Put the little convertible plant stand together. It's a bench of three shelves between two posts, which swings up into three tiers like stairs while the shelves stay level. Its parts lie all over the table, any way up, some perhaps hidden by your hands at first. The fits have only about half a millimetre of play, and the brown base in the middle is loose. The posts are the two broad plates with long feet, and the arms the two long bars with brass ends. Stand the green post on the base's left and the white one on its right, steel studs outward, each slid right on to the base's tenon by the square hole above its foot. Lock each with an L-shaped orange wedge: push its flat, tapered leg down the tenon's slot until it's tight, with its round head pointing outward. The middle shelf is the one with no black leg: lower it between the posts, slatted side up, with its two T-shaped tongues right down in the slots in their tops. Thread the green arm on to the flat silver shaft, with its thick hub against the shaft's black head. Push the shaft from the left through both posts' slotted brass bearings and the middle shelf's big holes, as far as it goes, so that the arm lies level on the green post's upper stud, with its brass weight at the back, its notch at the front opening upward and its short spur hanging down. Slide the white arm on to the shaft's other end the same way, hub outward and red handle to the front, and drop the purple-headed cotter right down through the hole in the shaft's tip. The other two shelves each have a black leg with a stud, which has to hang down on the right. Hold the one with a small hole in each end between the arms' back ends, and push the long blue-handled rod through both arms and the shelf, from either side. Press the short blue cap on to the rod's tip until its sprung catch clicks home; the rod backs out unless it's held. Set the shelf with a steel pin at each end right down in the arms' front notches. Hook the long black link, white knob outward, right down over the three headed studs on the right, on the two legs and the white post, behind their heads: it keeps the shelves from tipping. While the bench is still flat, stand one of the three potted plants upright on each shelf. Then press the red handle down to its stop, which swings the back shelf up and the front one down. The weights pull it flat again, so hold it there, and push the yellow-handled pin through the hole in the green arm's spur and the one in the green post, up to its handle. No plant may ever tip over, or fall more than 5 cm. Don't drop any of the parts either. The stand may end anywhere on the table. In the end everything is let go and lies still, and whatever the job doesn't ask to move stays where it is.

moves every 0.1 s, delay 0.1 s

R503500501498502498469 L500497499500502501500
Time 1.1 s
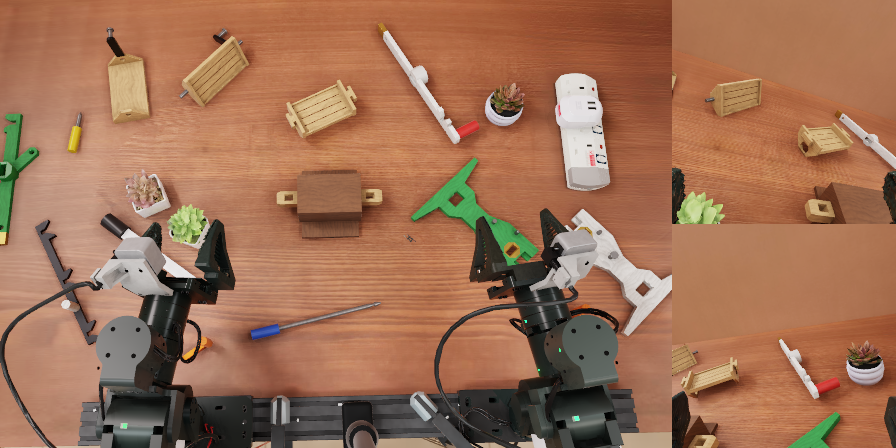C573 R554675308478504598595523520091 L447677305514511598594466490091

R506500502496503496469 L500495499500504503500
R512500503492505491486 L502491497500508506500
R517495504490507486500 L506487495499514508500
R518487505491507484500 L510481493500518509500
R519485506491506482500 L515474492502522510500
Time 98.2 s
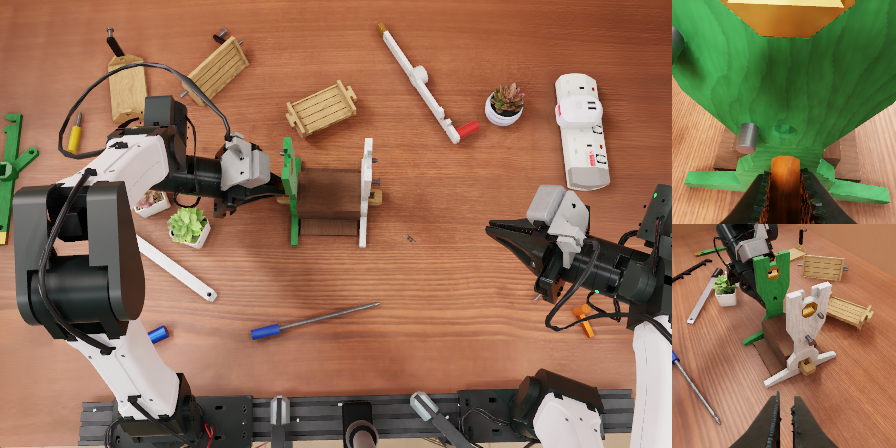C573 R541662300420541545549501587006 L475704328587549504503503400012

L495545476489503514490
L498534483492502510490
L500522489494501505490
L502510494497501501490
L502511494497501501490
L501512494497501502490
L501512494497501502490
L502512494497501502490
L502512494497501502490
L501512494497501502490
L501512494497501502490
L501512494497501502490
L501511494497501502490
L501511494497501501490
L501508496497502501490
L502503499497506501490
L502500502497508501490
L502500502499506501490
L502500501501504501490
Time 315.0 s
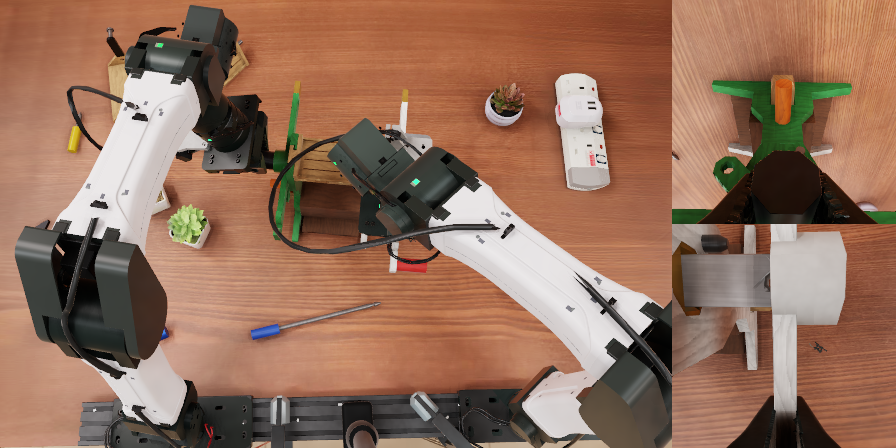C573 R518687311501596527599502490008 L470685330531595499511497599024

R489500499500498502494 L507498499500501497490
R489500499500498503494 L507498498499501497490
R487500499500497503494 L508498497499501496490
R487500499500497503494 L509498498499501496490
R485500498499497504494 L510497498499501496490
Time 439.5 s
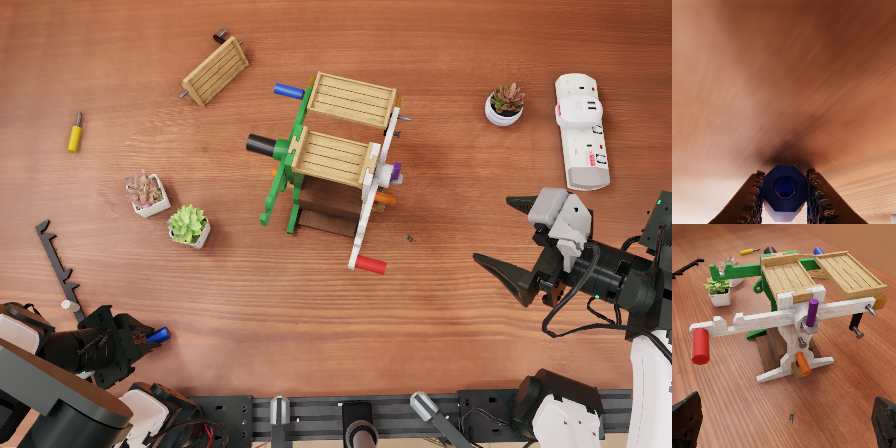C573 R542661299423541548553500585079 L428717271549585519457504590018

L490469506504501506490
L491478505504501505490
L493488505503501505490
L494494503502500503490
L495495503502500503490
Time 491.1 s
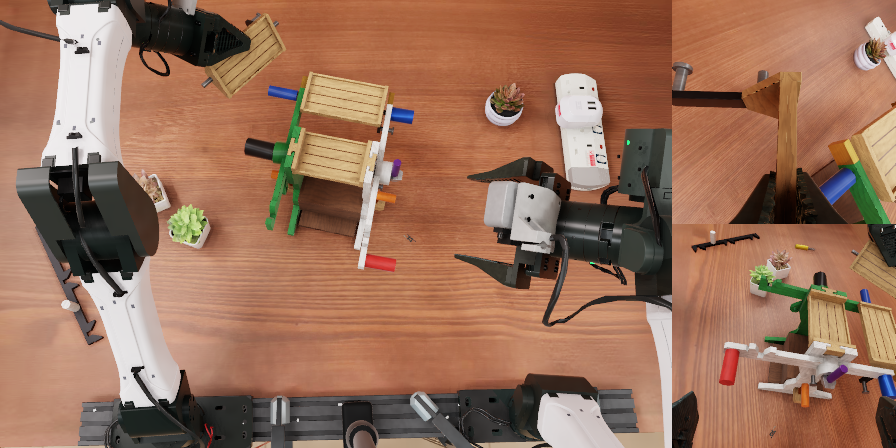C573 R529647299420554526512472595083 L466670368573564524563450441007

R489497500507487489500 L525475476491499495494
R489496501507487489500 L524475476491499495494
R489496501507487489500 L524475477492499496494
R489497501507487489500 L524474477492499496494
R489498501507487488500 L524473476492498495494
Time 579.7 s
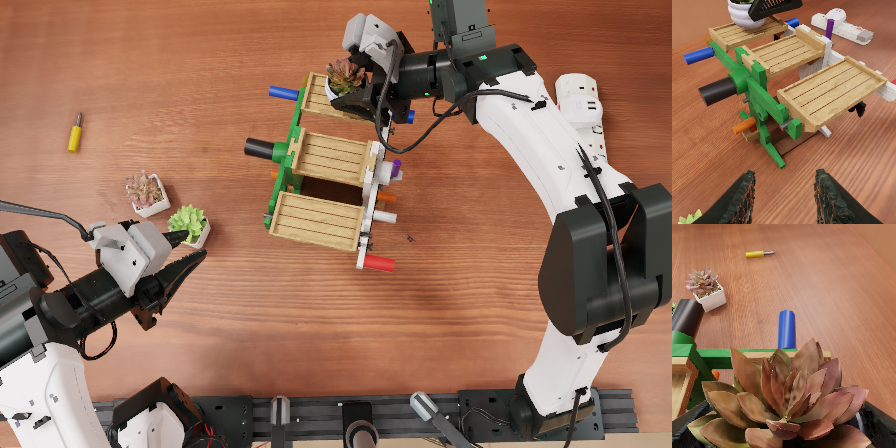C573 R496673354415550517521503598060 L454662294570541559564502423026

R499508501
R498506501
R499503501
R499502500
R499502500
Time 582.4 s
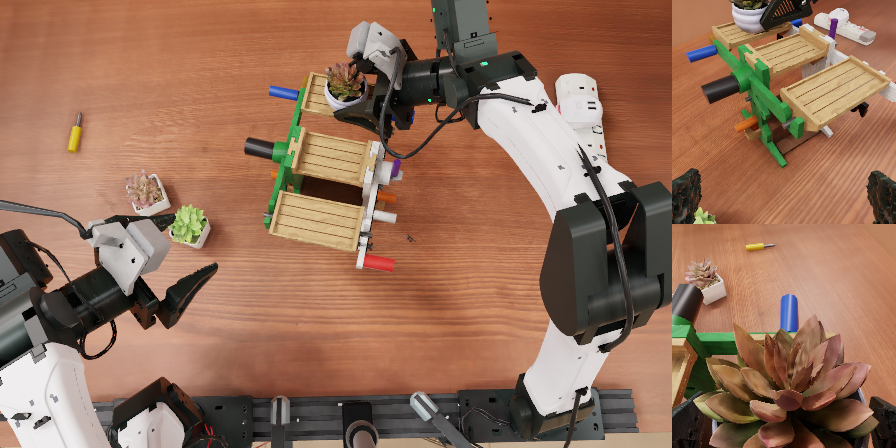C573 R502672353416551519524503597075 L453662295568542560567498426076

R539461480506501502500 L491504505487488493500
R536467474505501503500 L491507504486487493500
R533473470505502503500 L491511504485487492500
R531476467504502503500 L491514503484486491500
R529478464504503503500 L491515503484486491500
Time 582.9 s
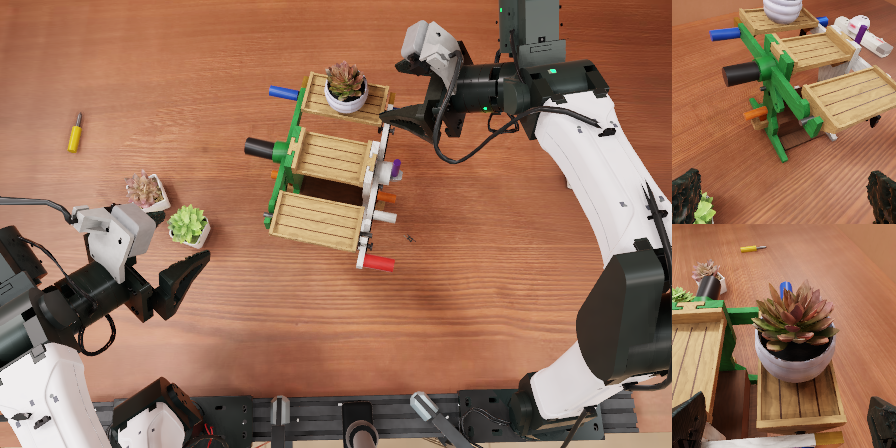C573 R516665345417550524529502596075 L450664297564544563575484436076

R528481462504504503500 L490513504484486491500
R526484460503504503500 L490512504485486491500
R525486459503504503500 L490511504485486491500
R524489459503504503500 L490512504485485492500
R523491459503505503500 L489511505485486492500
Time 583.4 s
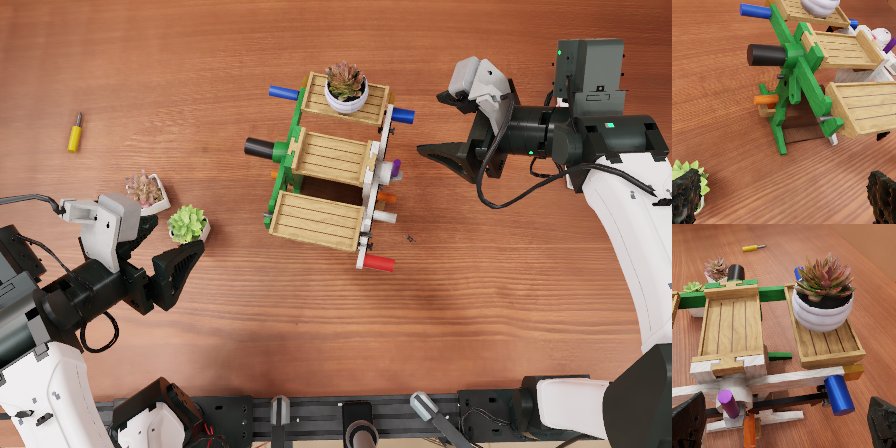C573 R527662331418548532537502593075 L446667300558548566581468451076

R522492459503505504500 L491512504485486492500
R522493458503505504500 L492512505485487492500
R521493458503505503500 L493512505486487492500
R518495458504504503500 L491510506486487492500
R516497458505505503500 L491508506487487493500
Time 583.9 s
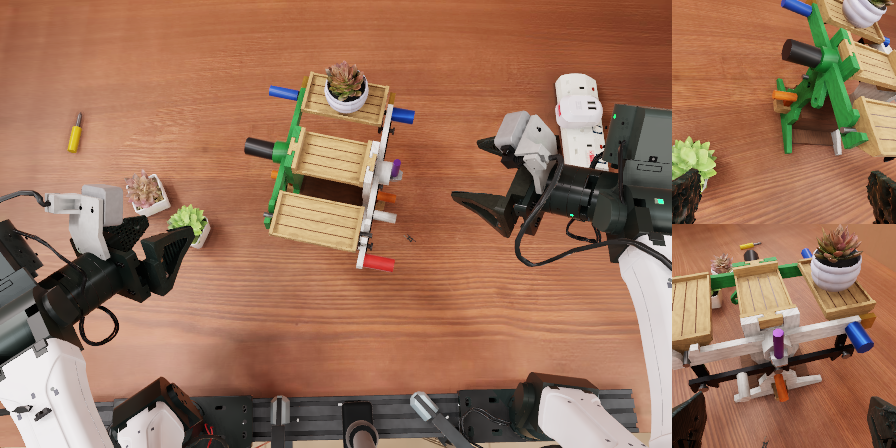C573 R538662315421546540547503588075 L442669302552552568584454471076

R514499458505505503500 L491505507488488494500
R510500462505504503500 L489505508486486493500
R506500467506503503500 L487506510485484492500
R500499478506500502500 L485506512484482492500
R496497487506498501500 L485504512484481492500
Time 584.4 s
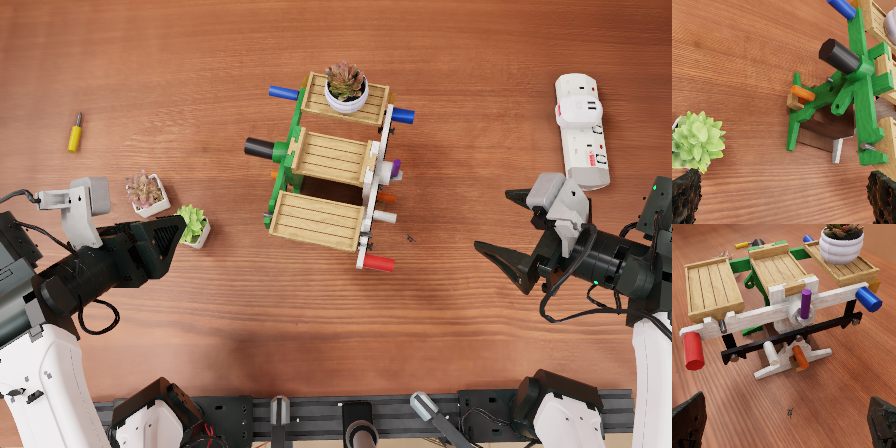C573 R543663301424544548554503584075 L439675304548559565580441495076

R495496493504497501500 L484502512484481492500
R496498495503498502500 L483501513485481492500
R497498495502499502500 L483502514485481492500
R497498495 L484502513485481493500
R497497496 L484502513485481493500
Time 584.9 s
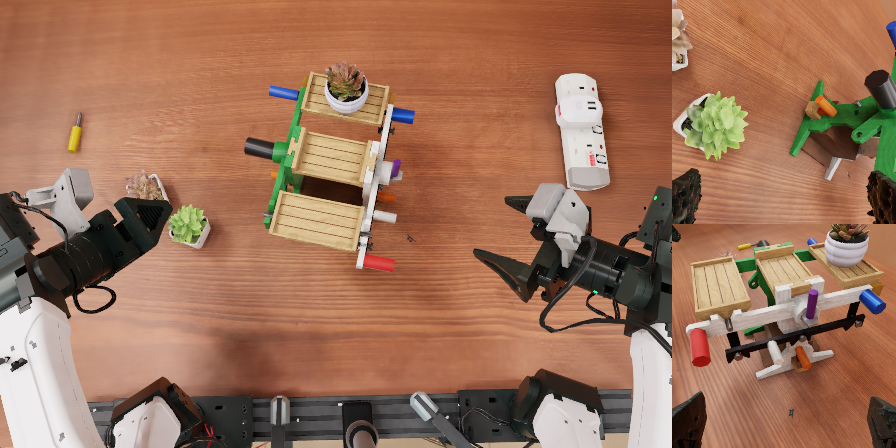C573 R542663301423543548553502584075 L434679307542567561569433526076

R498497496 L483502513484480493500
R498497497 L483503513484480493500
R499498498 L483503513484481493500
L484504512484481493500
L484504512484481493500
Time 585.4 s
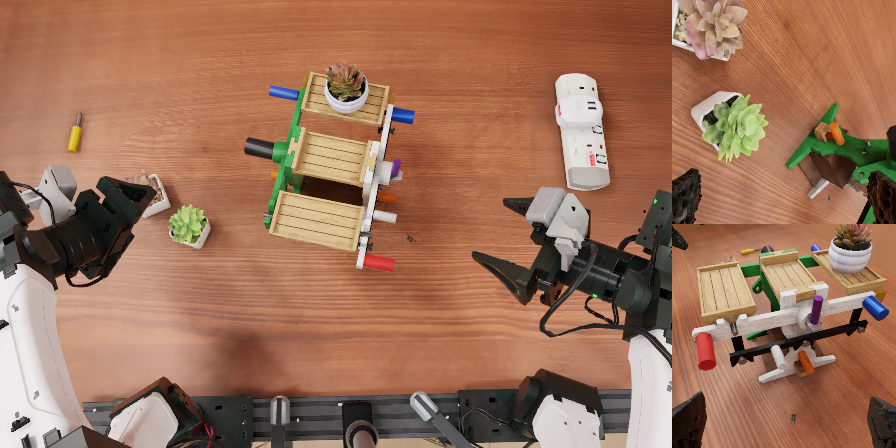C573 R542662300422541548553501585075 L428682311538575554552434555076

L484504512484481493500
L484504512484481493500
L484504512484481493500
L484504512484480493500
L482504512484480493500
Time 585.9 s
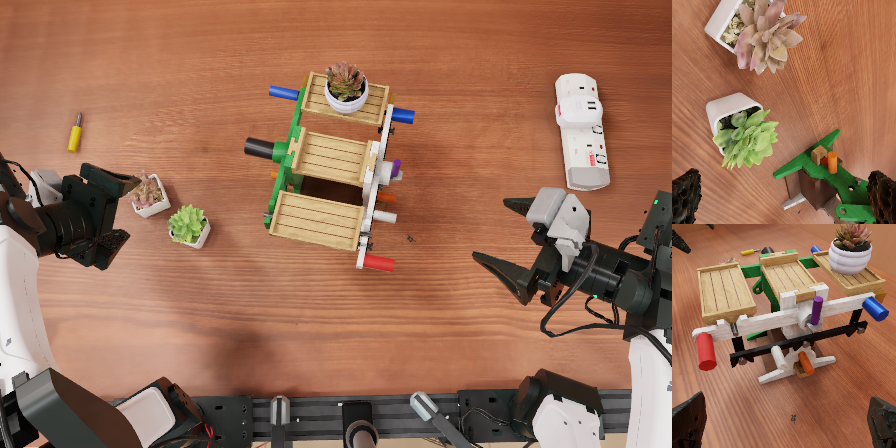C573 R542662300422541548553501585075 L423686315537581544526445579076

L480504511484479493500
L479505511484479493500
L480505511484480494500
L480506511484480494500
L480506511484479494500
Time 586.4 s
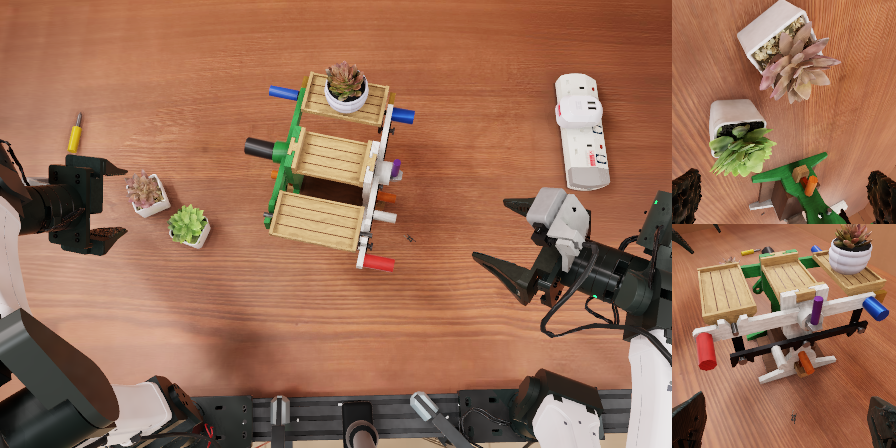C573 R542662299422541548553501585075 L419690318539585536504460592076

L480506511483479493500
L479506510483479493500
L479507511483480494500
L480508511483480494500
L486515513484481494500
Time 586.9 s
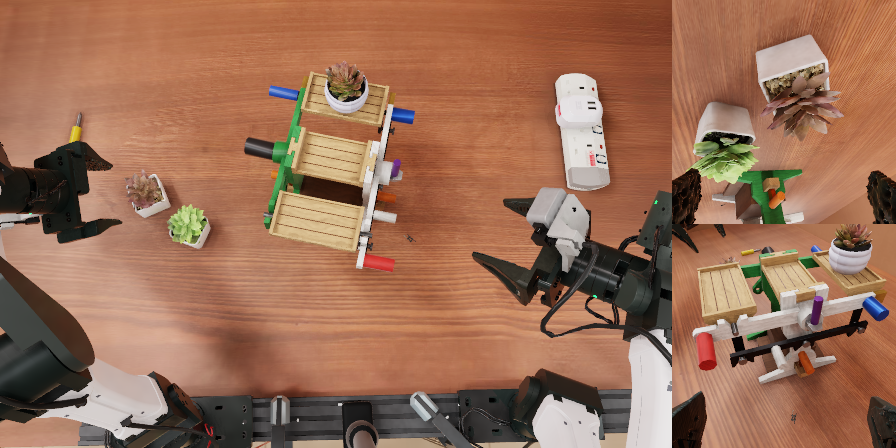C573 R542662299422541548553501585075 L414693322543586526479482596076

L491520514485483495500
L495517511488486497500
L499514509491490498500
L501511507494493499500
L503512507495495500500
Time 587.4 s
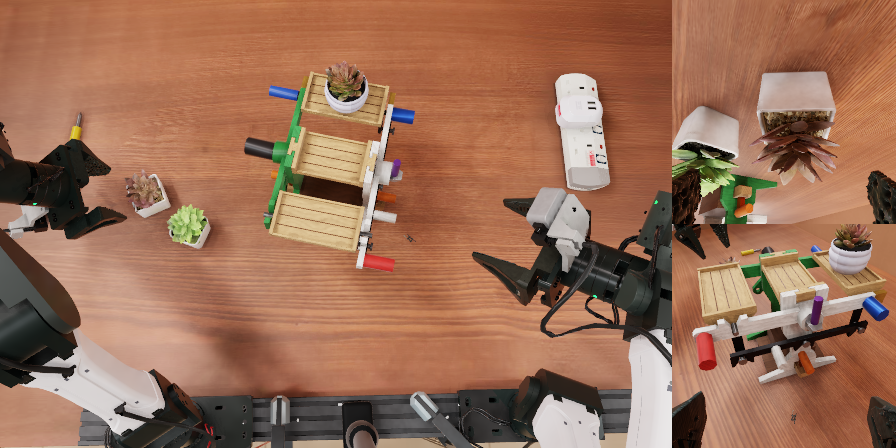C573 R542662299422541548553501585075 L413700324546586521462498593076

L504512505495497500500
L506512503495497499500
L505512501496498499500
L502508501497498500500
L500505500497498500500
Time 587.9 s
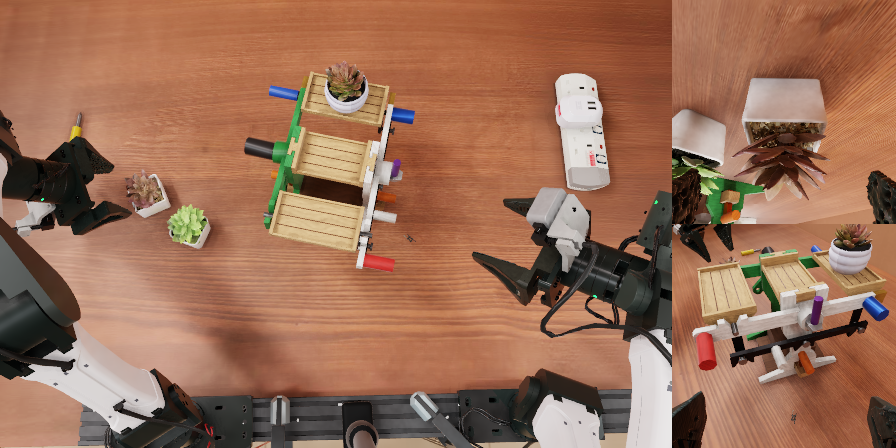C573 R542662299422541548553501585075 L413702326546586521459499591076

L498503500
L498504500
L498503502
L499503502
L499502502
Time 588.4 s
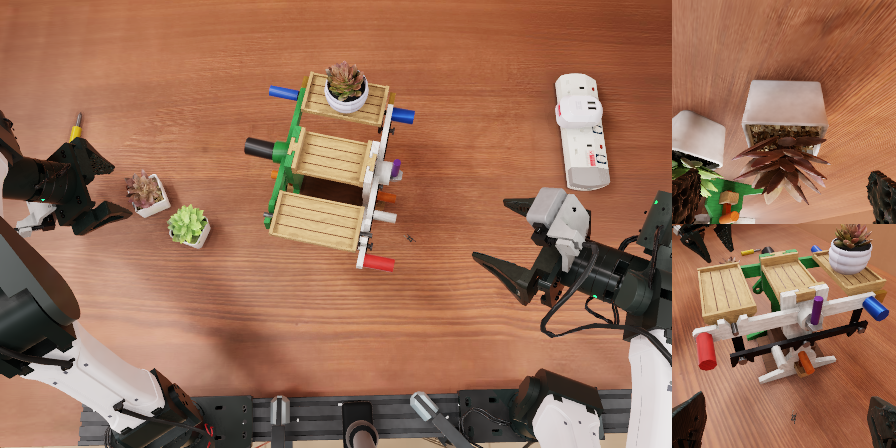C573 R542662299422541548553501585075 L413703326546586521459500591076

L499502502
L499502502
L498501502
L497500502
L497499502
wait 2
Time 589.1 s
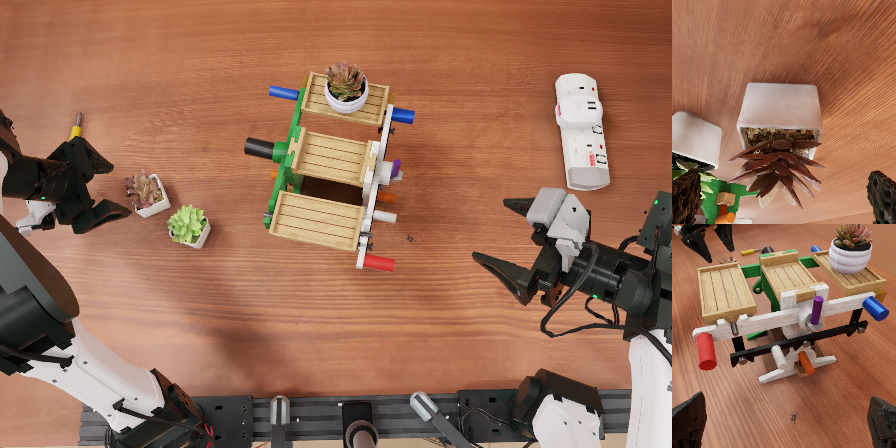C573 R542662299422541548553501585075 L412703326546586521458500591076

hold
hold
hold
L503502500
L504504501
L506507501
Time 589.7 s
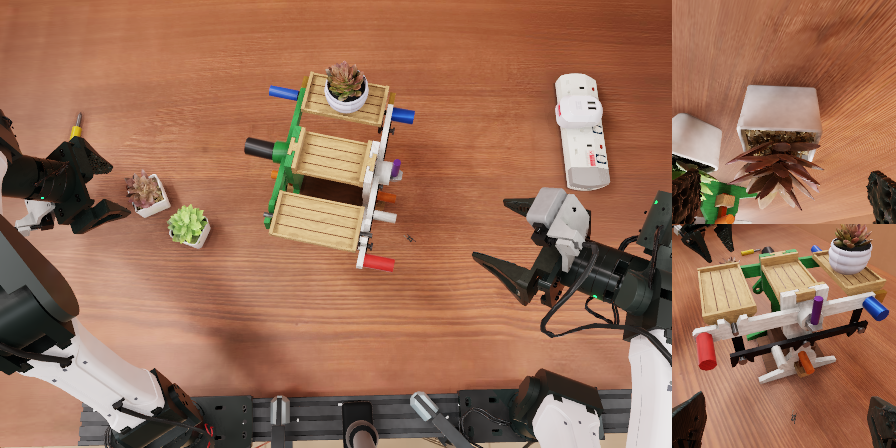C573 R542662299422541548553501585075 L412703326545587520458501591076

L508509500
L508509498
L510512495
L511514494499500498500
L512514494
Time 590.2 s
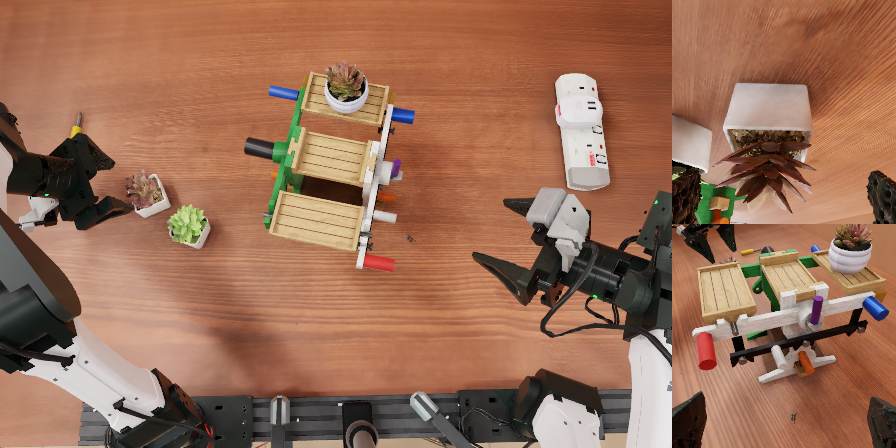C573 R542662299422541548553501585075 L413704328544587522458498591076

L513513494
L512510495
L512511495
L511511496
L511512496
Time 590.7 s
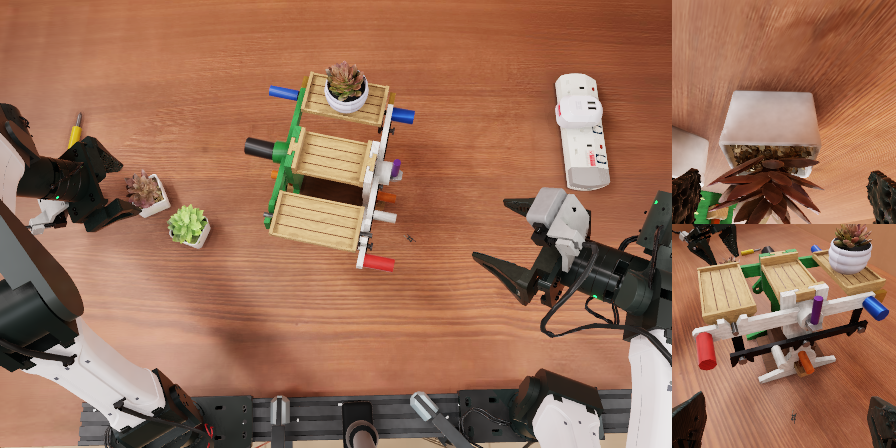C573 R542662299422541548553501585075 L415707329544587522458498591076

L511513495
L512514494498500498500
L512515494497500498500
L512514494497500497500
L511514495498500498500
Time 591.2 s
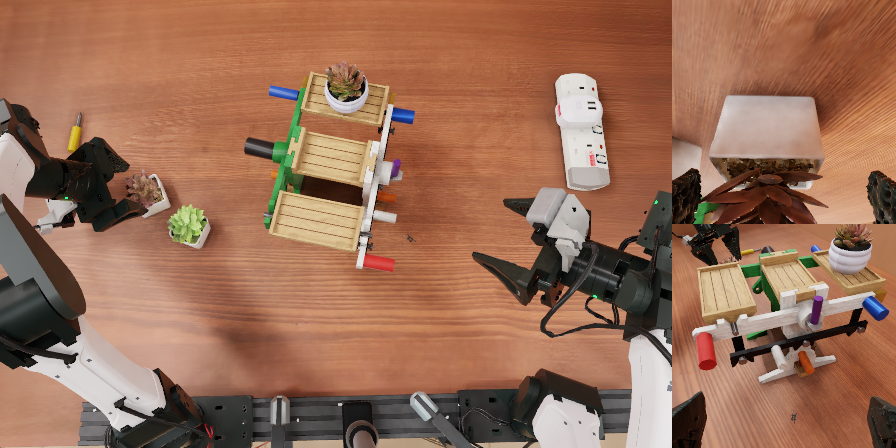C573 R542662299422541548553501585075 L417710330544587522458498591076

L511515494498500498500
L512514494498500498500
L512515493497500497500
L511514493497500497500
L511514494497500498500
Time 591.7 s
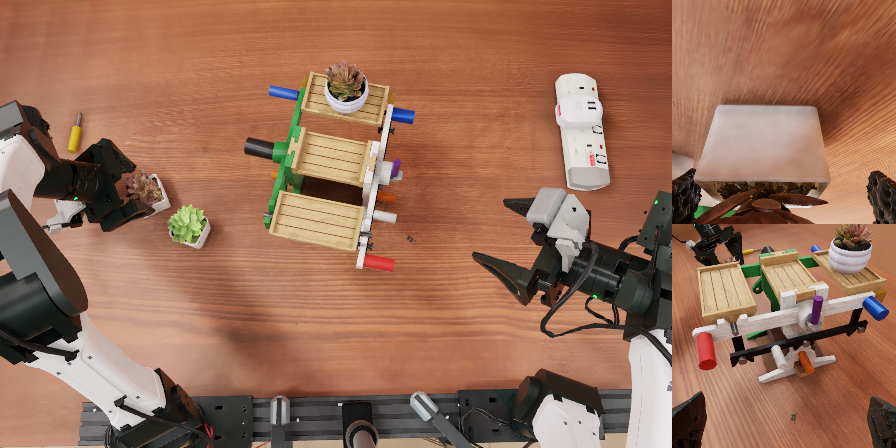C573 R542662299422541548553501585075 L418713330544587522457498590076

L511514494498501498500
L510512493498501498500
L508510492498500498500
L508508492498500498500
L507507492498500498500
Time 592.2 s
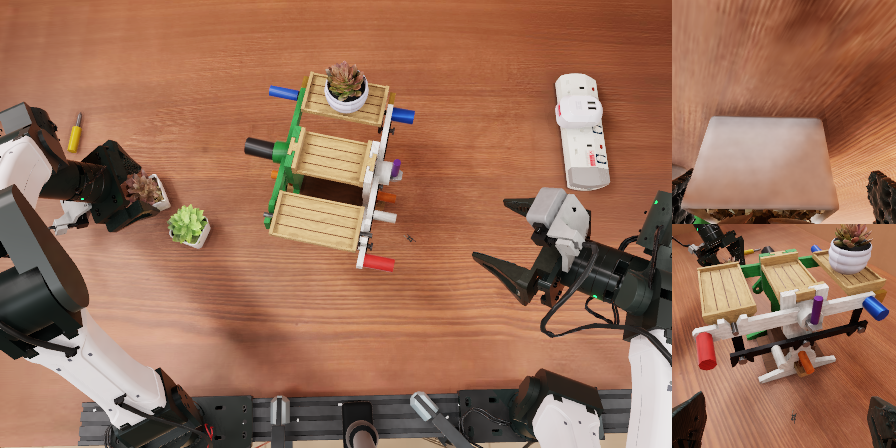C573 R542662299422541548553501585075 L419715331544587522457498590076

L507506492498501498500
L507506493
L506504495
L504503497
L503501498
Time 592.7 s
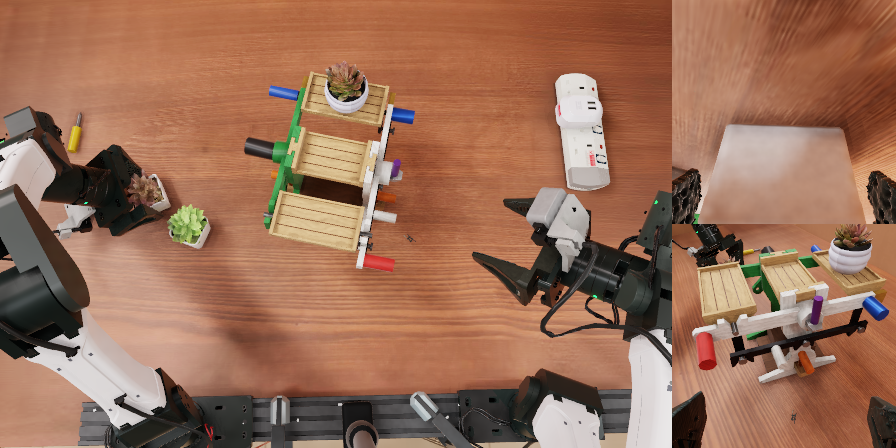C573 R542662299422541548553501585075 L420716329545587520458500591076

hold
hold
hold
hold
L500499501501500499495
L500500501500500500495
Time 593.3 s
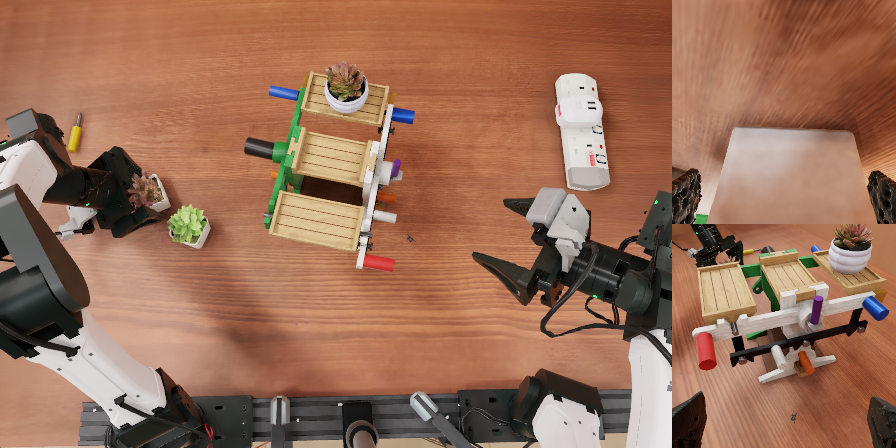C573 R542662299422541548553501585075 L421716329545587520458501591073

L500500501500500500490
L500500500500500500490
L499500500500500500490
L499500500500500500490
L499500500500500500490
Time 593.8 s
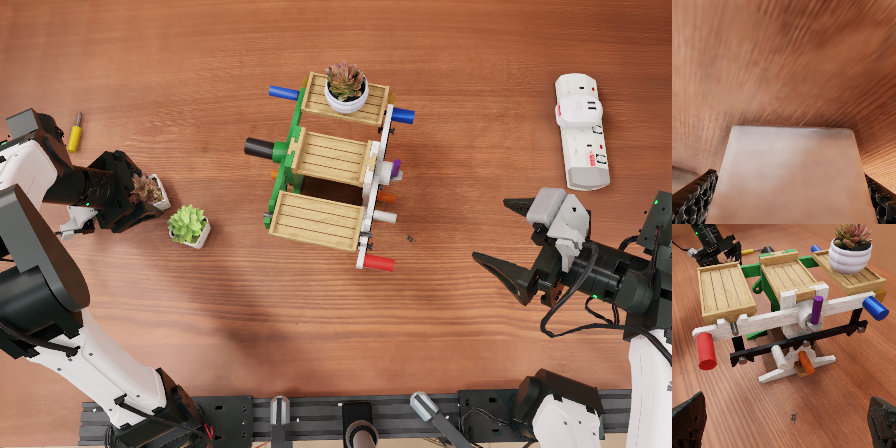C573 R542662299422541548553501585075 L421716329546587521458501591056

L499500500500500500490
L499500500500500500490
L499500500500500500490
L500500500500500500495
L499500500500500500495
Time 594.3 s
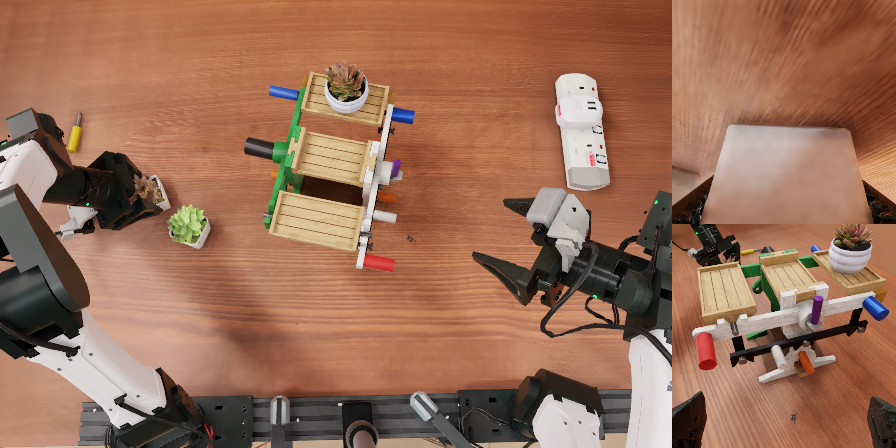C573 R542662299422541548553501585075 L421716329546587521458501591050

L499500500500500500495
L500500500500500500505
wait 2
L498492504502500501500
L496483508505500503500
L495472509506500503500
L495461509506500503500
L495452510507500504500
L494447514509500505500
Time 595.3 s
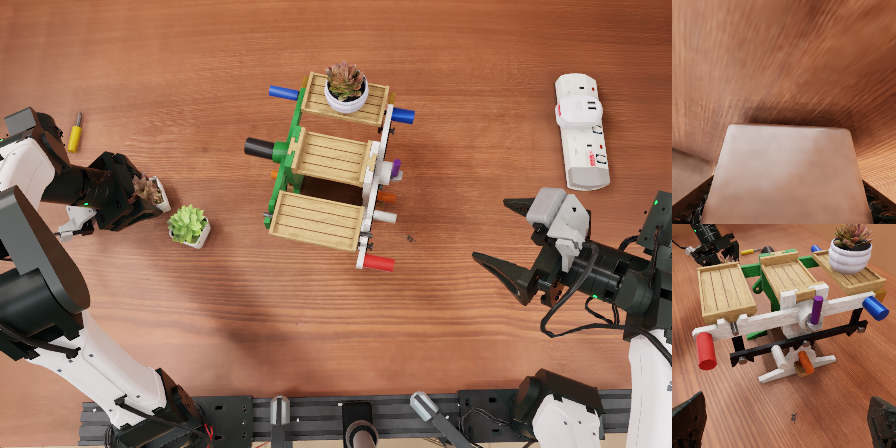C573 R542662299422541548553501585075 L421712328547587519458503591050

L494462511508500504500
L496478508506500503500
L498490504503500502500
L498493503502500501500
L499496502
L499498501500500500500
L500500500
hold
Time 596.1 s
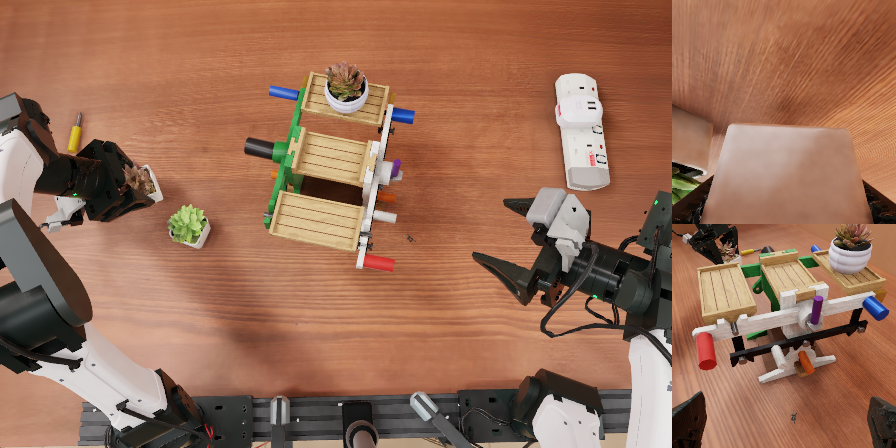C573 R542662299422541548553501585075 L421707329546587520458500591050

L500498501
L500497501
L499497501
L499497501
L500497501
L500497501
L499497501
L499497501
L499497501
L500497501
L500497501
L499497501
L499497501
L500498501
L500498501
L499498501
L499498501
L500498501
L500498501
L500498501
L499498501
L499498501
L500498501
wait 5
L503491501
L507482501
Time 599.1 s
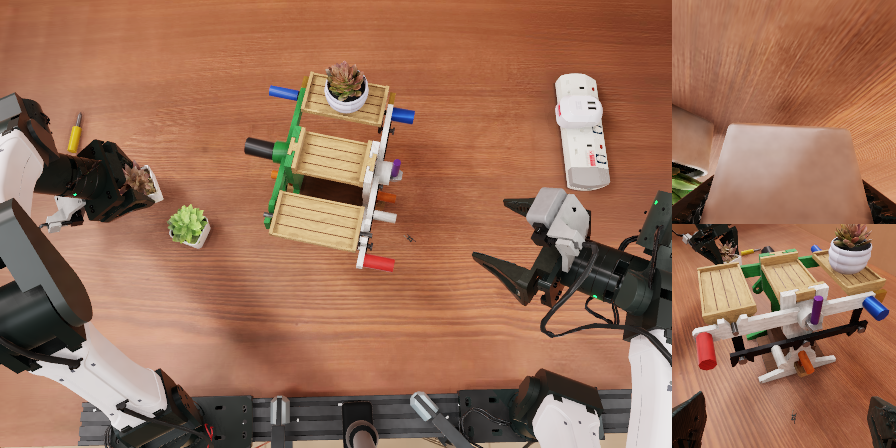C573 R542662299422541548553501585075 L421706328546587520459501591050

L517463503500501500500
L526449505501502500500
L532443505501502501500
L535444504501501500500
L536448498500503500500
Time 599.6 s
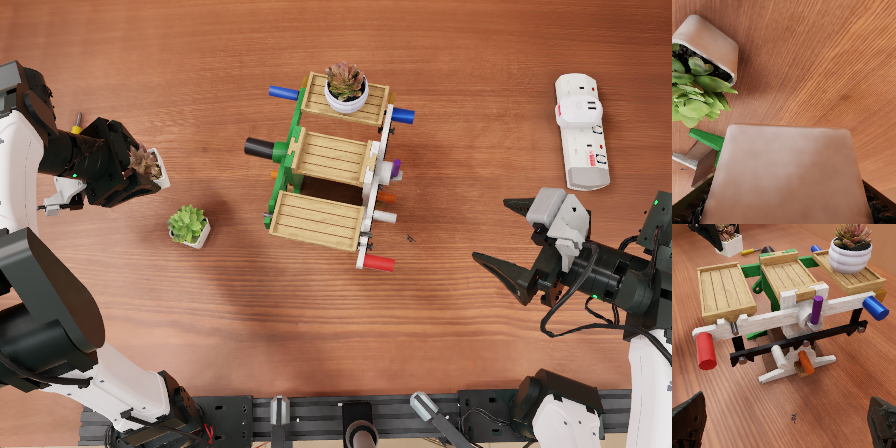C573 R542662299422541548553501585075 L431686329546587519464499593050

L537451493499505500500
L529463485500512500500
L521474478501517500500
L518487476501522501500
L520494478502526502500
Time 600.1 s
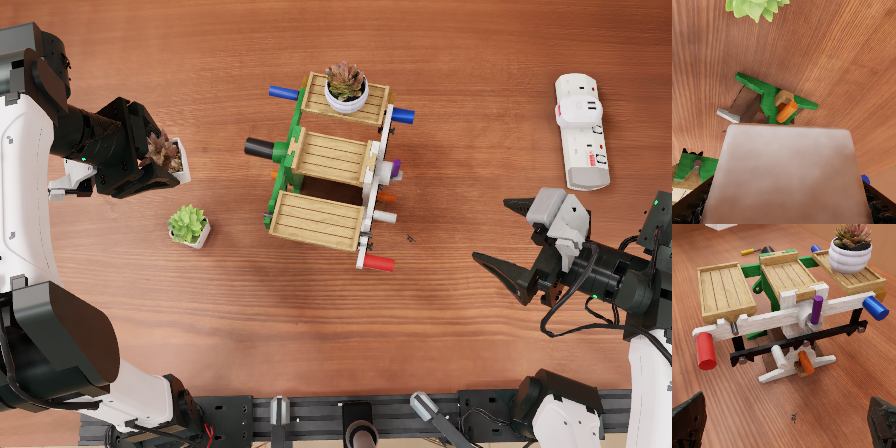C573 R542662299422541548553501585075 L445670320550586507482502598050

L529499491501523502500
L535503501500519501500
L538506507498514501500
L539510509495510501500
L539511511494507500500
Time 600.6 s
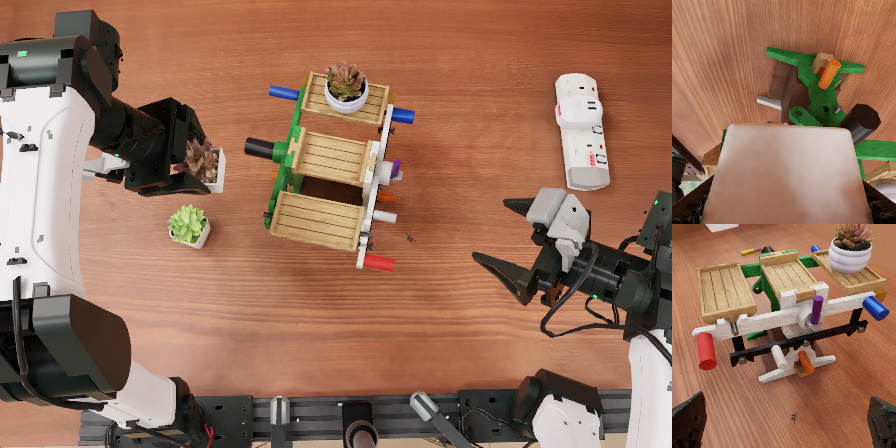C573 R542662299422541548553501585075 L460667320550587498508498600050

L540509513494504500500
L529508511495501500500
L530509511494500500500
L534510513495501500500
L542511514495502500500
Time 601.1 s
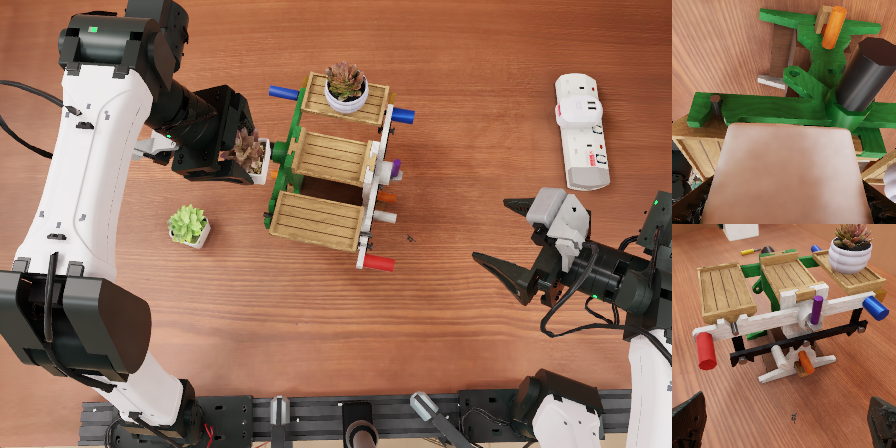C573 R542662299422541548553501585075 L474666323549587494515499599050

L531511511494501501500
L530513510494500501500
L532515511494501501500
L536517510494502501500
L531518509494501501500
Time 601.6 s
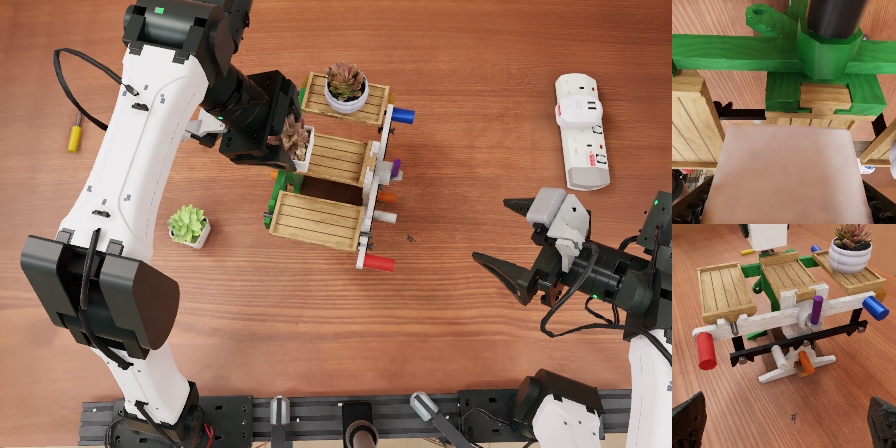C573 R542662299422541548553501585075 L487667327549587491520499598050

L525519507494500501500
L521518507495500501500
L519519506495500501500
L516518505495500501500
L510509503498499500500
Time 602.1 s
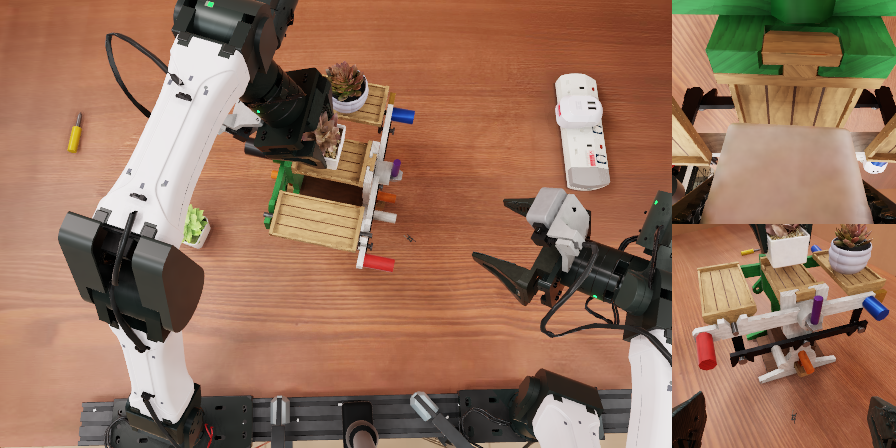C573 R542662299422541548553501585075 L494669328548587488523501597050

L506499501500498500500
L504498500
L503499499
L503499499
L502500499
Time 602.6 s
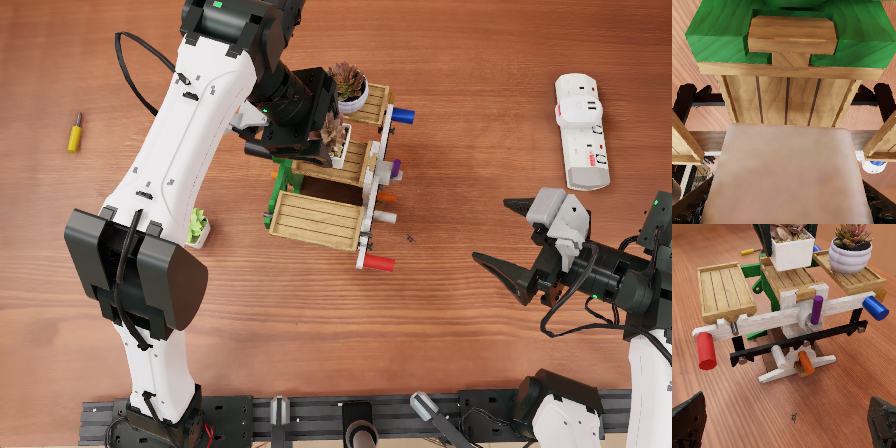C573 R542662299422541548553501585075 L495669328549587488522501597050

L502500499
L502500499
L502500499
hold
hold
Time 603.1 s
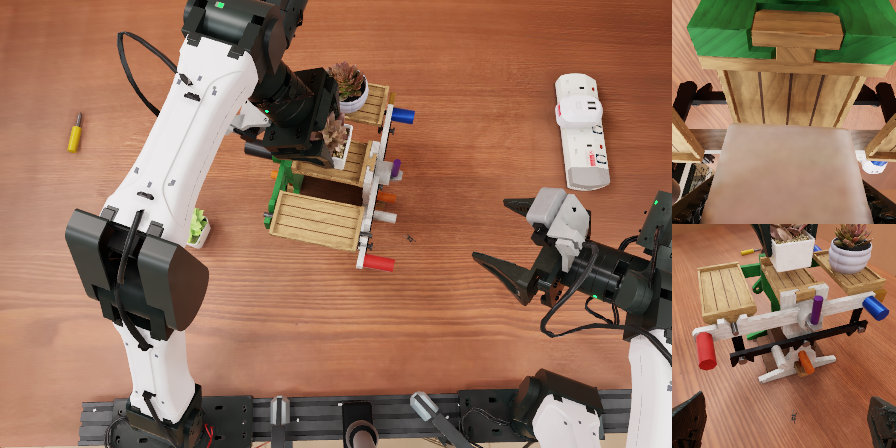C573 R542662299422541548553501585075 L495669328549587488521501598050

hold
hold
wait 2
L500504500
L500507500
L500508499
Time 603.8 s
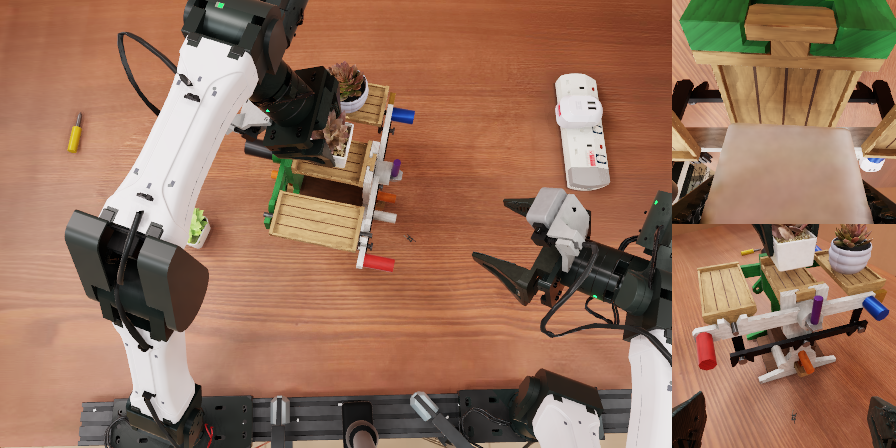C573 R542662299422541548553501585075 L496669329549586490521499598050

L499511496
L499513496
L499512496
L499512496
L498513497
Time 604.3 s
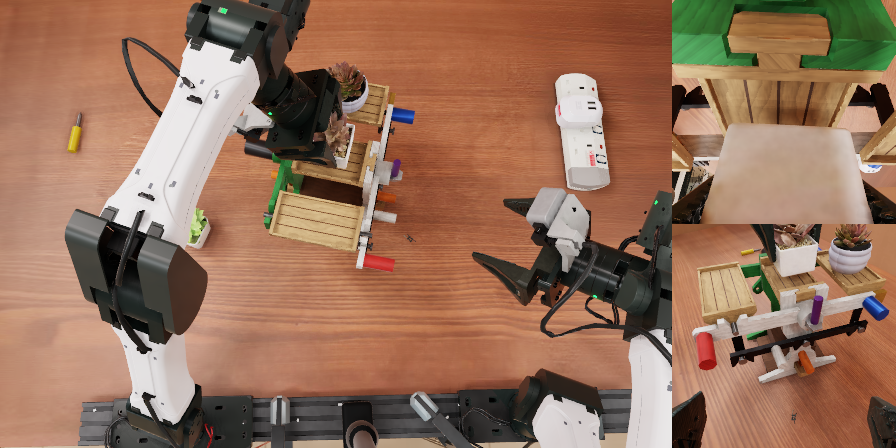C573 R542662299422541548553501585075 L496672329549586490521499598050

L498514496
L498514496
L498511496
L498508496
L498507496
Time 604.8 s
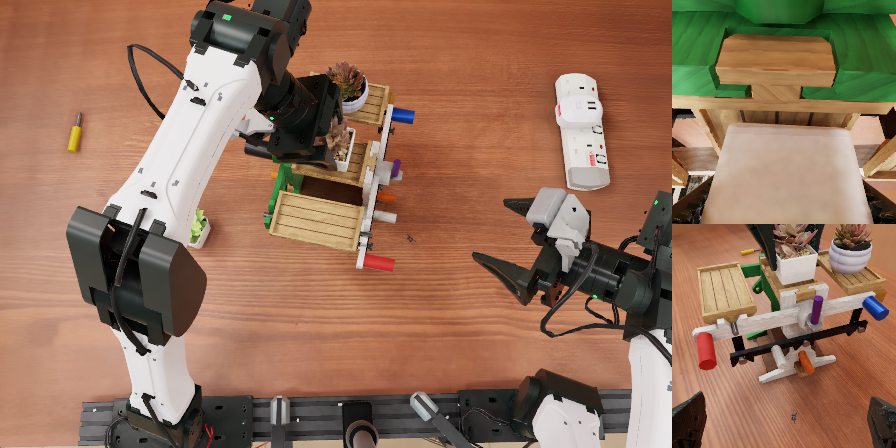C573 R542662299422541548553501585075 L496674329549586490521499598050

L498506496
L498505497
L499503499
L499502500
hold
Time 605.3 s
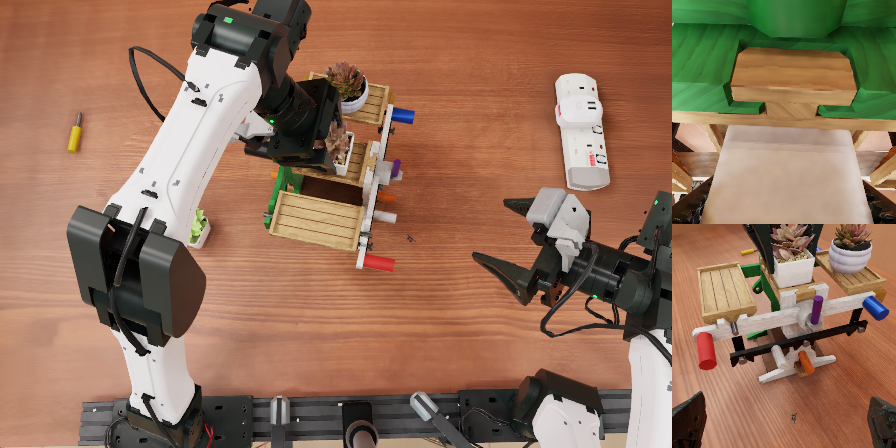C573 R542662299422541548553501585075 L496675328549587489521501598050

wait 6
L499501500500500500524
L499501500500500500524
L499501500500500500513
hold
hold
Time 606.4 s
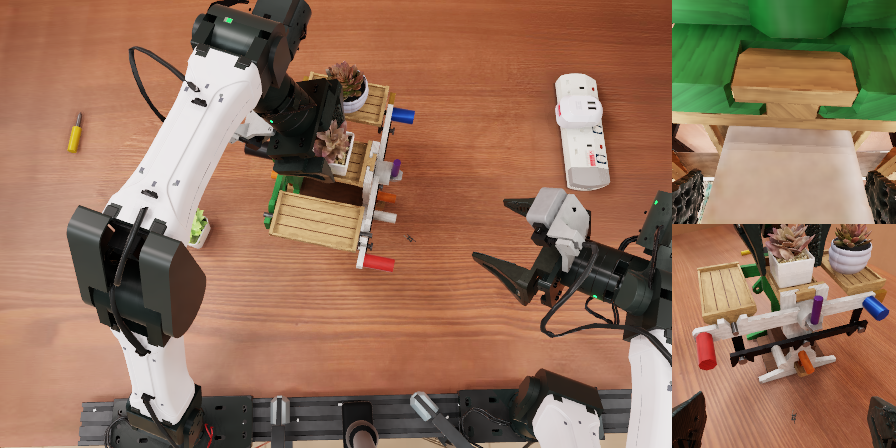C573 R542662299422541548553501585075 L496675328549587489521501598073

hold
L498498503502499500500
L496495506
L487491507503499502500
L480486509504498503500
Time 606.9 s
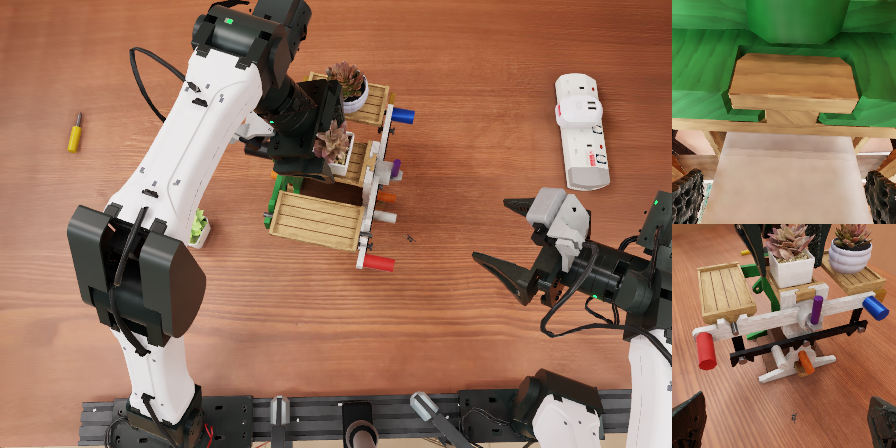C573 R542662299422541548553501585075 L496676328548587488521502598073

L468485512506498504500
L459485513508497504500
L459487511508498504500
L457490507509499505500
L456496503508499506500
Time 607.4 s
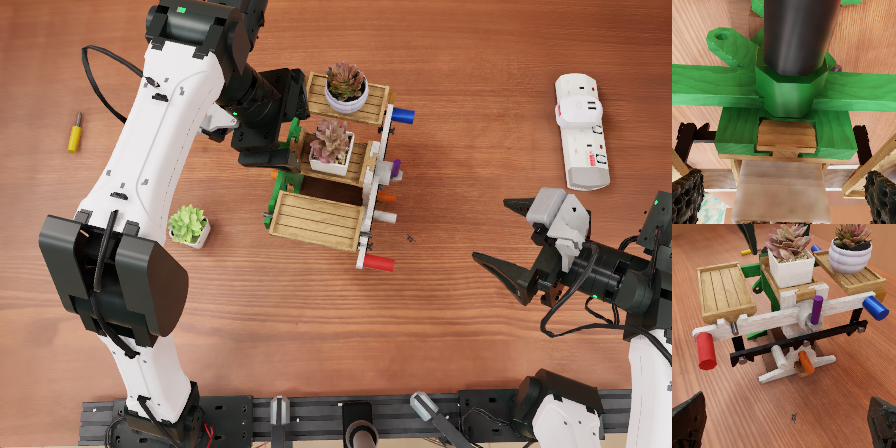C573 R542662299422541548553501585075 L481672331544590496516497599073

L458501502507500506500
L457504501508500506500
L456506499508500506500
L457505497507500507500
L457505495506500507500
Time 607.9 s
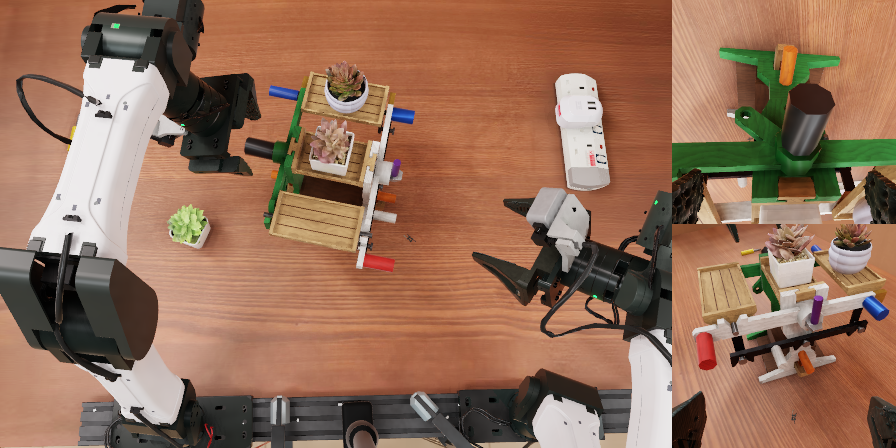C573 R542662299422541548553501585075 L464673330539592504512490599073

L457507493506500508500
L459509492506500508500
L461512488505503508500
L463516484503506508500
L466517484502507508500
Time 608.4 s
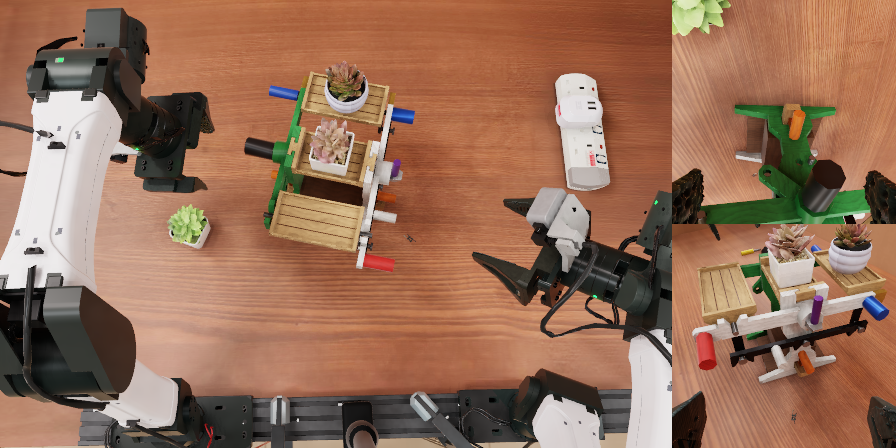C573 R542662299422541548553501585075 L449677325531595510512486598073

L473525485498511506500
L480532485495515504500
L485533486493515502500
L480536493491513497500
L474538499490511492500
